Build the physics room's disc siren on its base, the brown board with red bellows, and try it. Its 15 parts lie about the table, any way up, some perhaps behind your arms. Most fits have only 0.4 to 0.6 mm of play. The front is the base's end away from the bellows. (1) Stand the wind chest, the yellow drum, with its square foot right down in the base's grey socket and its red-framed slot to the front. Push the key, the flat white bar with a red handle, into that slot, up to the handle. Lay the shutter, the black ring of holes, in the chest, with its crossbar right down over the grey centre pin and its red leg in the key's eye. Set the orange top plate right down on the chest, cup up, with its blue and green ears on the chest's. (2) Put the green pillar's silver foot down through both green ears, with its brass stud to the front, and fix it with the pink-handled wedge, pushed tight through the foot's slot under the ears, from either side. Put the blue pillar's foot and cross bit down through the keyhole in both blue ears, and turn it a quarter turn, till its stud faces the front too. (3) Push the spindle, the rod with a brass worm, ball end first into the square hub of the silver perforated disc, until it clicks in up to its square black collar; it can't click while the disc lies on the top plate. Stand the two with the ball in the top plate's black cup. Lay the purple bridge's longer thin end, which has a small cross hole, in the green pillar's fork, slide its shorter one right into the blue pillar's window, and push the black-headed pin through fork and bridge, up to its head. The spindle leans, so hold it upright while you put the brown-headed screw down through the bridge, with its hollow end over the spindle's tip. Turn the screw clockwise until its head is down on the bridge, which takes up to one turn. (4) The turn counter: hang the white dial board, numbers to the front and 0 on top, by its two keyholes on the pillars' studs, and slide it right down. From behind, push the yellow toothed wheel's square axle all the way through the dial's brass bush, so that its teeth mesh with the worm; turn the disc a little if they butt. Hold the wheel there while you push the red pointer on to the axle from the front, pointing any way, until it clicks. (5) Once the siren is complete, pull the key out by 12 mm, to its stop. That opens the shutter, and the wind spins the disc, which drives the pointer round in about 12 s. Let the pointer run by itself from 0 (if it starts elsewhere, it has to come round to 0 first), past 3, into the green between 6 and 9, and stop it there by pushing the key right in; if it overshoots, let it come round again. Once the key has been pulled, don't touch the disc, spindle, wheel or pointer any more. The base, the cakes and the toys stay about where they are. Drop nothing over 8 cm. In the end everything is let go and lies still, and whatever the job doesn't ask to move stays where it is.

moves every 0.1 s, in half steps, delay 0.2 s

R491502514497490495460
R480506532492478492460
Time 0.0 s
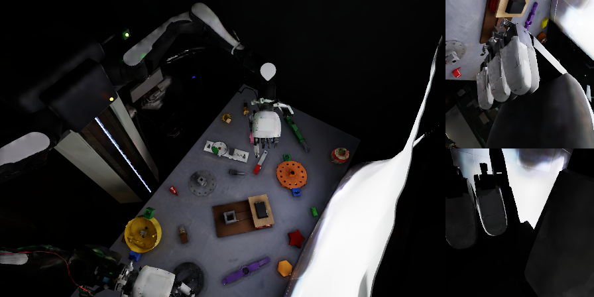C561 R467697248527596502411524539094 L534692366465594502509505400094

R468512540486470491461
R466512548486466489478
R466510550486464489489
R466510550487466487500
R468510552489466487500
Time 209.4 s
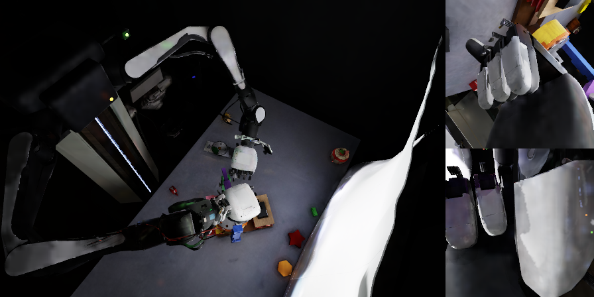C561 R510681303492594532403500476018 L517727353460591505490501400030

R501500494
R501502494
R501502496
hold
hold
hold
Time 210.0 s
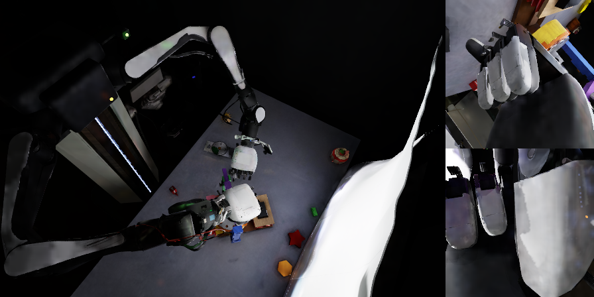C561 R510680302493595531403500476018 L517727353460591505490501400030

R499500504
R498498510
R497498512
R495500513500500500490
R494500517500500500490
R495498521
R495498523
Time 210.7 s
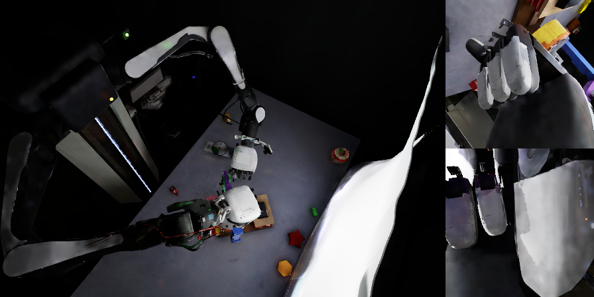C561 R510681301495596527402501478018 L517727353460591505490501400030

R495498521
R496498519506498501490
R496498519505498503490
R496498516
R497498512
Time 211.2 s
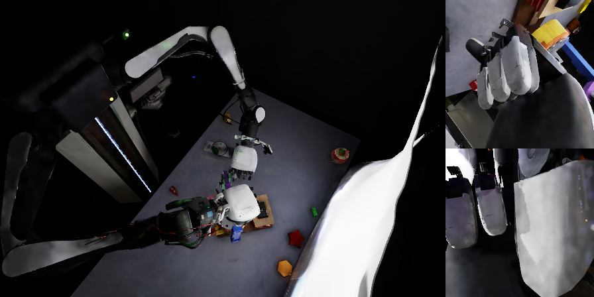C561 R510681301495596527403501478018 L517727353460591505490501400030

R498500510
R498500508
R499500506
hold
hold
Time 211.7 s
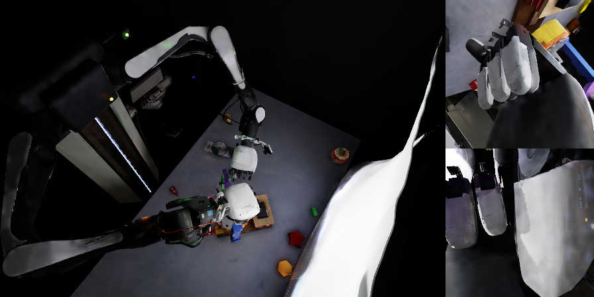C561 R510680303494596528403500477018 L517727353460591505490501400030

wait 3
R500500500
R499500504498498500490
R499502504
R499502506
R500500502
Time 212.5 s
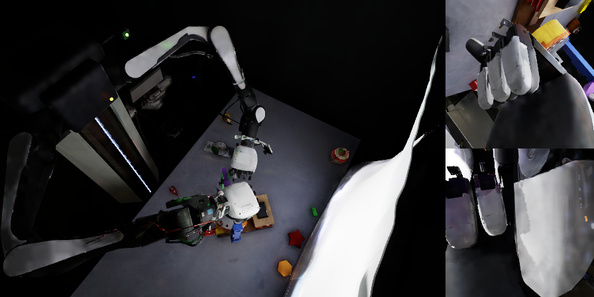C561 R509681304493596528403500476018 L517727353460591505490501400030

R501500496
R501500494
R500500492
R502500490
R502500490
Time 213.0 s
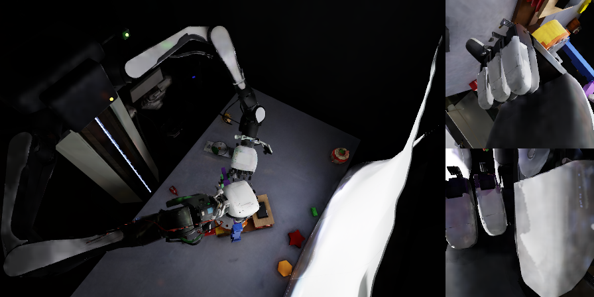C561 R509681304493596528403500476018 L517727353460591505490501400030

R503500488
R503500486
R503500488
R502500492
R501500494
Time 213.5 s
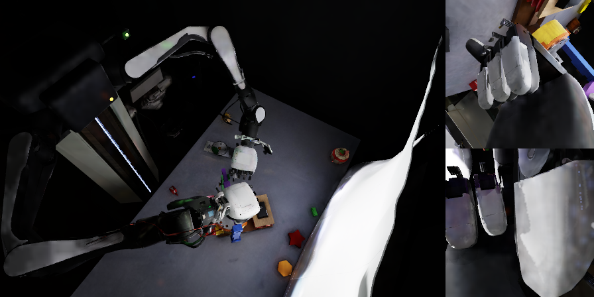C561 R509681303493596529403500476018 L517727353460591505490501400030

R501500494
R501500494
R501502494
R501502496
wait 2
R499500504
R498500510
R494500515
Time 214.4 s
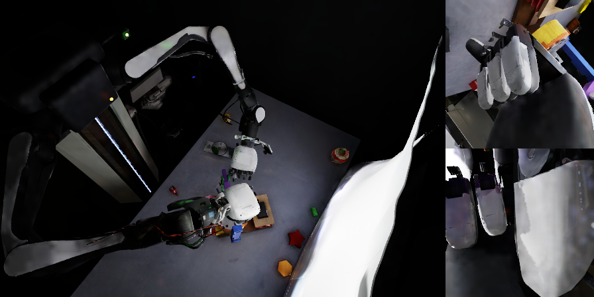C561 R510681302493596528403500476018 L517727353460591505490501400030

R494500515
R497502514
R498502510
R498502510
R496500509
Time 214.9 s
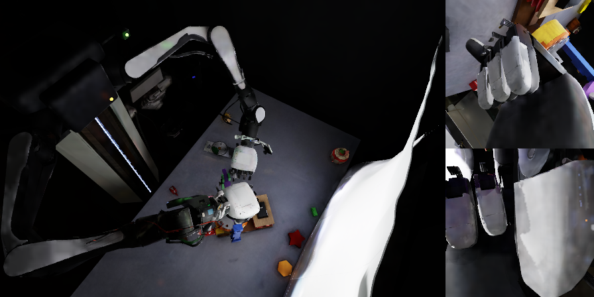C561 R510681303494596527403500476018 L517727353460591505490501400030

R496500509
R496500509
R498500510
R499500506
R499502504
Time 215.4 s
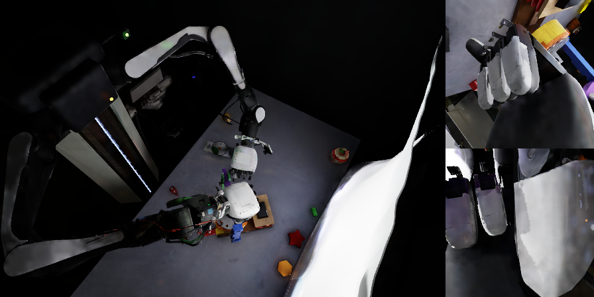C561 R510681303494596527403500476018 L517727353460591505490501400030

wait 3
R500500502
hold
R500500500
R501500496
R501500494
R502498492
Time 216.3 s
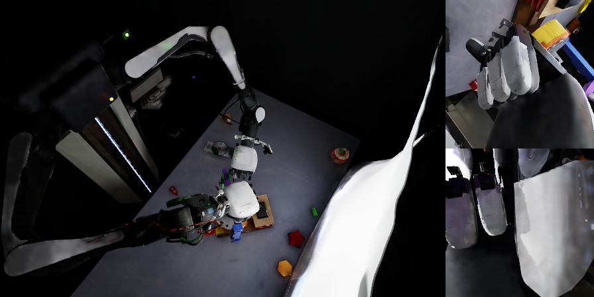C561 R509681304493596528403500476018 L517727353460591505490501400031

R500498492
R499498494
R501498494
R501496494
R503496495
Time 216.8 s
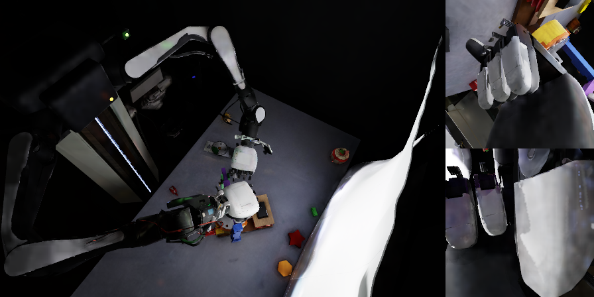C561 R509681304493596528403500476018 L517727353460591505490501400031

R505496495
R505500495
R505502497
R503502497
R501502496
R497502495
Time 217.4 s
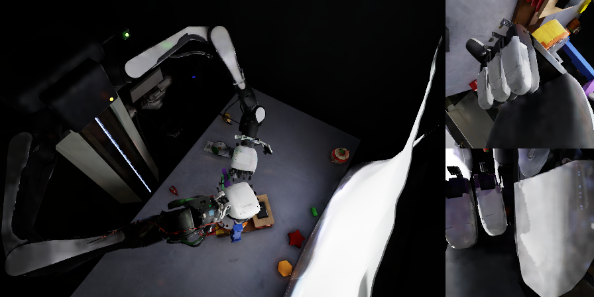C561 R510681303493596528403500476018 L517727353460591505490501400031

R495500495
R497498493
R499496496
R502496490
R505498487
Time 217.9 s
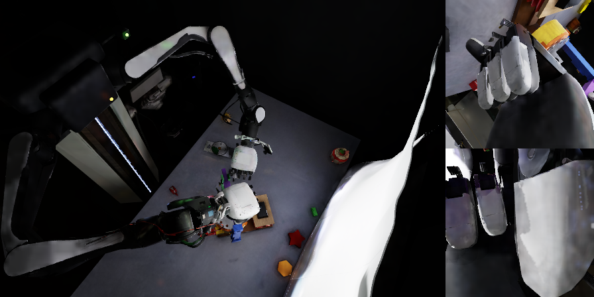C561 R509681303493596528403500476018 L517727353460591505490501400031

R505498489
R502498490
R501498494
R501498496
R501498496
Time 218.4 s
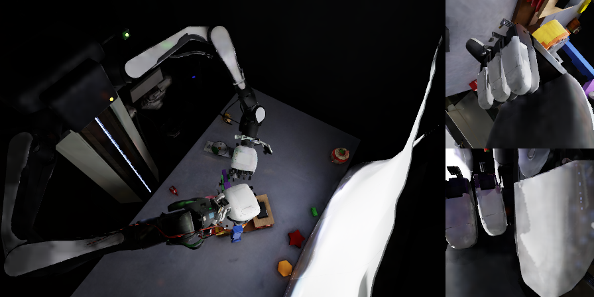C561 R509681302492596528403499476018 L517727353460591505490501400031

R501498496
R501498496
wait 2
R499500504
R498500510
R495500513
R495500511
R498500510
R498498508500498498490
R498498508
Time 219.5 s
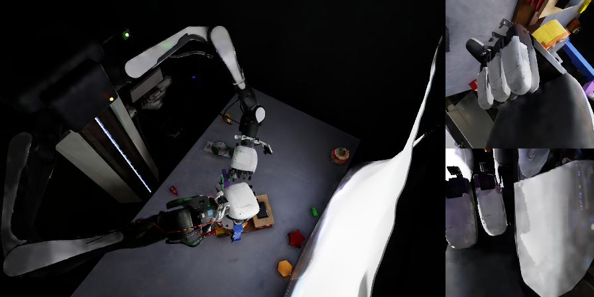C561 R509681303493596527403500476018 L517727353460591505490501400031

R499498506
R499498506
R499498506
R499498506
R499500504
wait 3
